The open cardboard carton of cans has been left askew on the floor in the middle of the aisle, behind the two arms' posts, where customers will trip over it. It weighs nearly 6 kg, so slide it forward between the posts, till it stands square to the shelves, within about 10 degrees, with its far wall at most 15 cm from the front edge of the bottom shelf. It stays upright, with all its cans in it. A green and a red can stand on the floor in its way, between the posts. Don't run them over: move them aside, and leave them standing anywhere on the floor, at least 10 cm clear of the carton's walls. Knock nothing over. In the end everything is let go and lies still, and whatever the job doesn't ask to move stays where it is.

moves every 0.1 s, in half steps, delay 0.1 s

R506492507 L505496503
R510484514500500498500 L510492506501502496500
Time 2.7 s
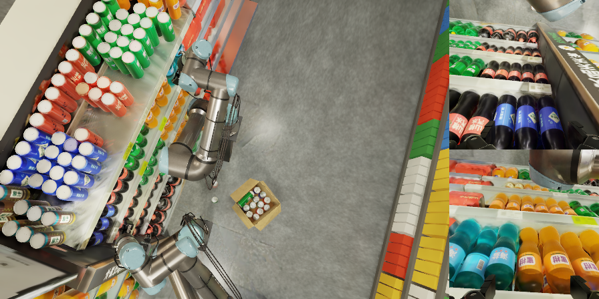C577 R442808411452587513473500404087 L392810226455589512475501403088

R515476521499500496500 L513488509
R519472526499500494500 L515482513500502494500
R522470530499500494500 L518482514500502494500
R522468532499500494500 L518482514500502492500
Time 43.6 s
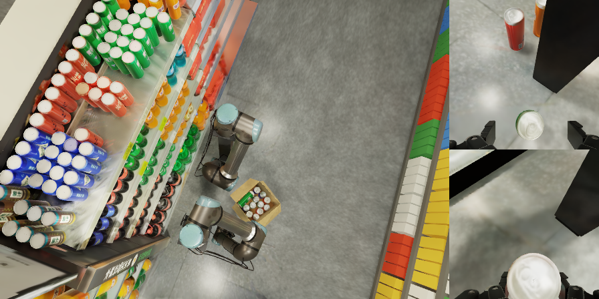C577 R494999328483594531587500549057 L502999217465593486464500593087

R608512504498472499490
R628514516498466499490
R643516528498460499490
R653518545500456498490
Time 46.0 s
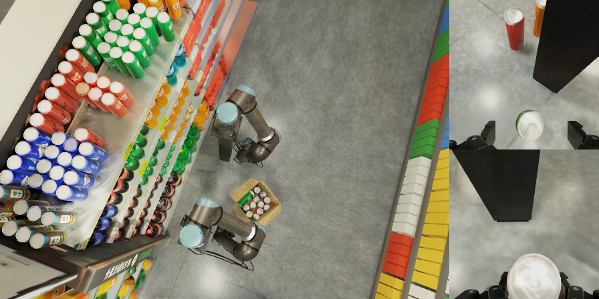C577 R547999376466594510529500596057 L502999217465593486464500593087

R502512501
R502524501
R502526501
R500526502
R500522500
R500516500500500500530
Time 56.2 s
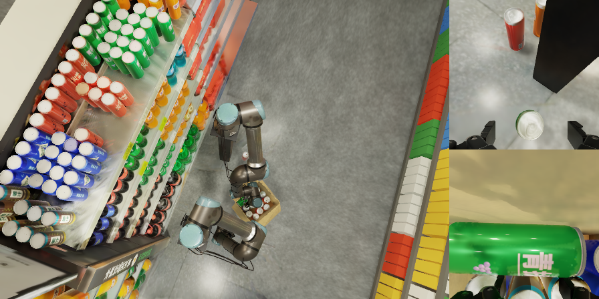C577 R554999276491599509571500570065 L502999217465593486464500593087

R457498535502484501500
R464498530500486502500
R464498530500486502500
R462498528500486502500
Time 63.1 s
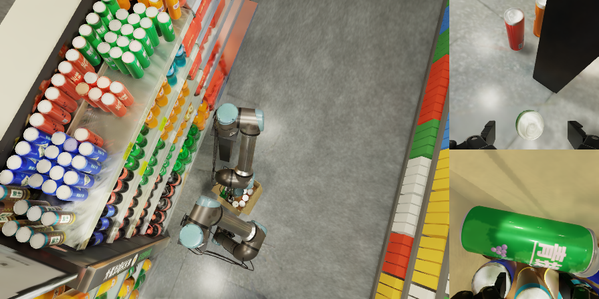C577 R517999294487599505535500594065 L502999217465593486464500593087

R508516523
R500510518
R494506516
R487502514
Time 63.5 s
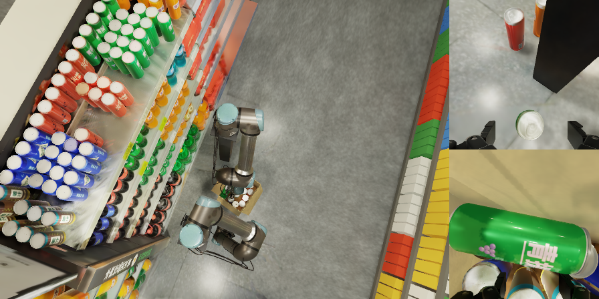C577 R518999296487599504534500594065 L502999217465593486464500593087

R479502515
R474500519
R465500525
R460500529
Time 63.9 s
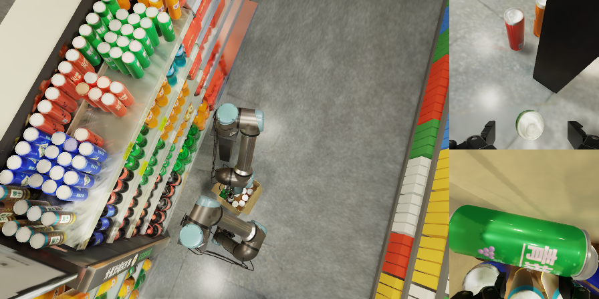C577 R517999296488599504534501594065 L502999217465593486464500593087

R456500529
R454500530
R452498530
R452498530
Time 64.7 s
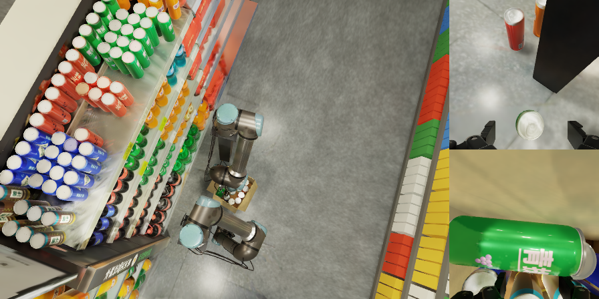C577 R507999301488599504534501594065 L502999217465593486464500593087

R456498523
R452498524
R452498524
R450498525
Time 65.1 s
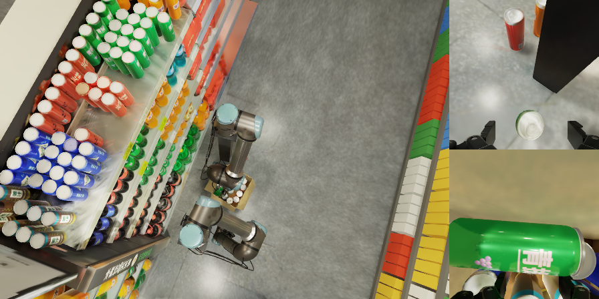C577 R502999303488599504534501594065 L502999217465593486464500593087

R450498525
R458498521
R458498521
R457498519
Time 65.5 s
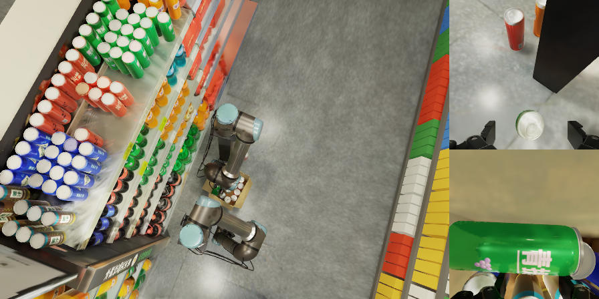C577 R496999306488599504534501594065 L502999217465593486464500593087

R455498519
R453498520
R451498518
R449498519
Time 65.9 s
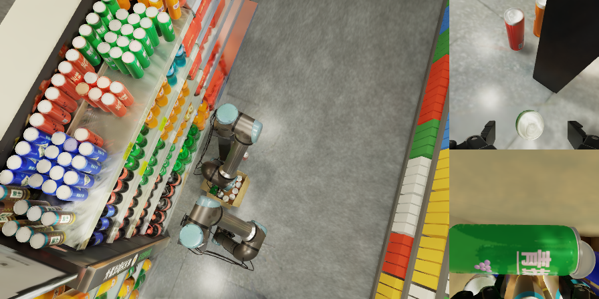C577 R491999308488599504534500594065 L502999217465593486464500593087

R449498519
R457498517
R456498515
R456496515
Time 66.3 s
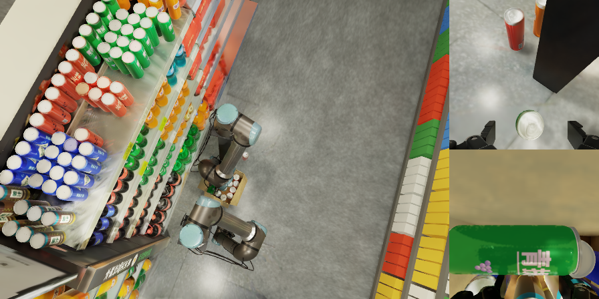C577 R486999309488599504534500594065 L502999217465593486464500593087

R454496515
R450496516
R449496517
R449496517
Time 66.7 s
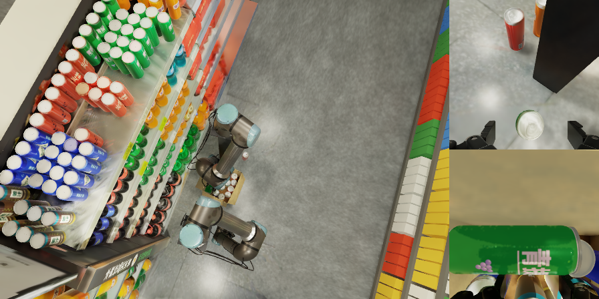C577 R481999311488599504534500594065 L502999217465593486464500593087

R449496517
R456498515
R456498515
R456498513
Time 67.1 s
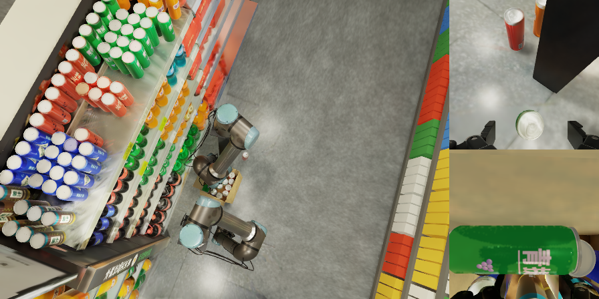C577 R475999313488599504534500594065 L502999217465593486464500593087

R452496514
R450496514
R448496515
R446496515
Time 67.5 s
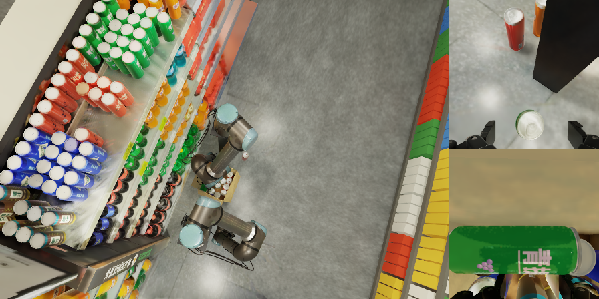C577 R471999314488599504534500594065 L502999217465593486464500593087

R444494514
R451496510
R455496509
R458496506
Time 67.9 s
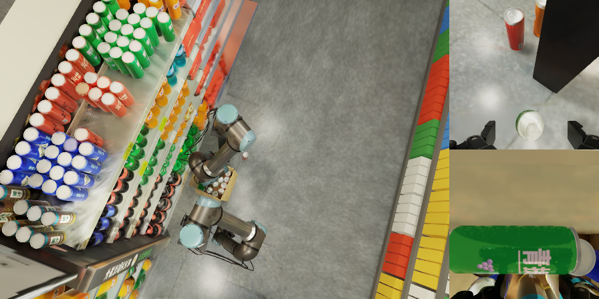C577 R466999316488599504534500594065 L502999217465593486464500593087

R477494499
R494492493
R503492489
R519448487
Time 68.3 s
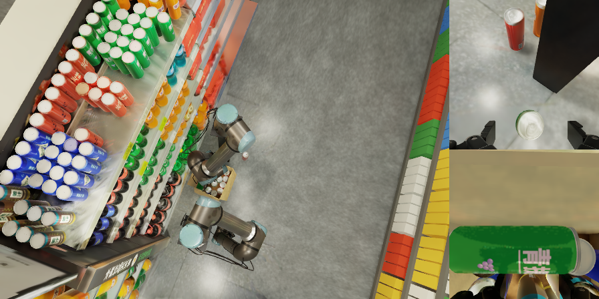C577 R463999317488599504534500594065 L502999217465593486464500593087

R536406489
R542364496500498500522
R543336500500498500522
R537320507500498500522
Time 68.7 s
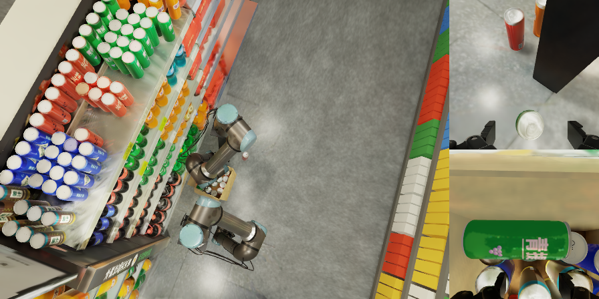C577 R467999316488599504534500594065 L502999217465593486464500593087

R527358510500500500522
R524354513500500500509
R518348516
R519332520
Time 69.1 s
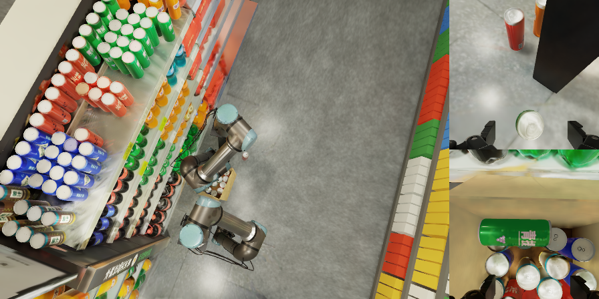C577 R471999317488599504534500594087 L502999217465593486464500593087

R512364516
R509404512
R504446507
R501474504
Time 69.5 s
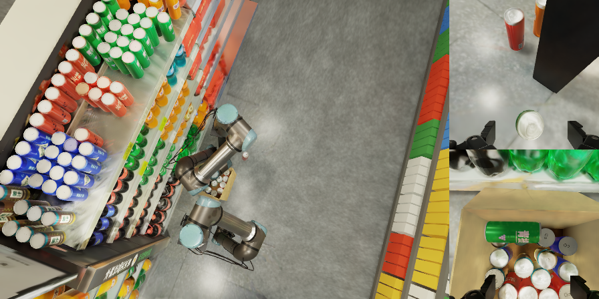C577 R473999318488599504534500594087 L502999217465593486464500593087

R500500500
R500500500
hold
hold
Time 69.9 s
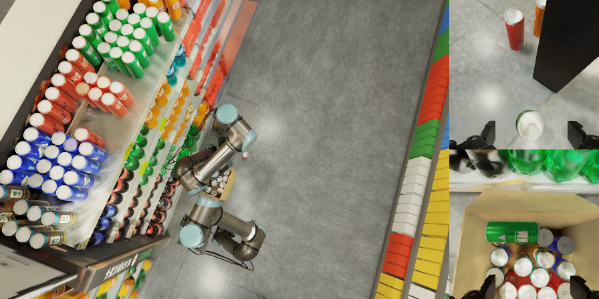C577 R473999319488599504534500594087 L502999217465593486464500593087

hold
hold
hold
hold
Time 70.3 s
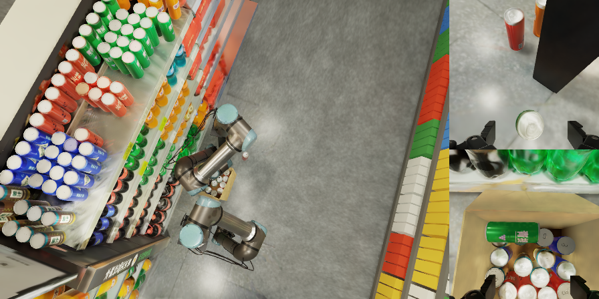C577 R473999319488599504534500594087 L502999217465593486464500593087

hold
hold
hold
hold
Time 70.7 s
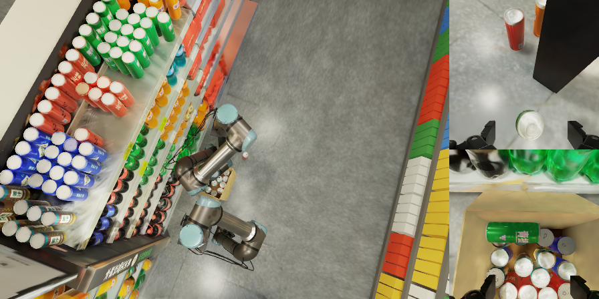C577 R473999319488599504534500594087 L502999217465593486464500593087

hold
hold
hold
hold
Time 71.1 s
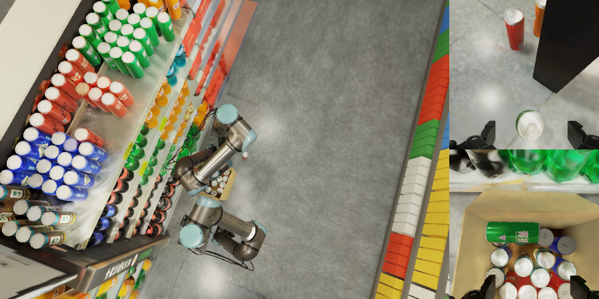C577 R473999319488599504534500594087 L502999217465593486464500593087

done
